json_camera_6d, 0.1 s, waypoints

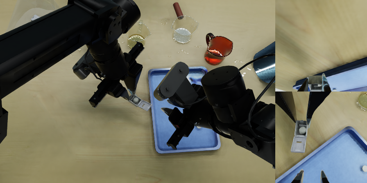R 67 32 691, -59 -9 80, 58 -74 35, 20. L -18 8 718, 29 59 75, 57 -73 36, 17. Camera 711, 4 -40 -92
{"right": {"position": [0.067, 0.032, 0.691], "rotation": [-0.562, -0.671, -0.483, 0.581, -0.736, 0.346], "gripper": 0.020}, "left": {"position": [-0.018, 0.008, 0.718], "rotation": [-0.765, -0.328, 0.554, 0.575, -0.735, 0.360], "gripper": 0.017}}

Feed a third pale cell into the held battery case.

{"right": {"position": [0.107, 0.050, 0.697], "rotation": [-0.574, -0.662, -0.482, 0.563, -0.747, 0.354], "gripper": 0.020}, "left": {"position": [-0.018, 0.008, 0.718], "rotation": [-0.761, -0.342, 0.551, 0.585, -0.729, 0.355], "gripper": 0.003}}
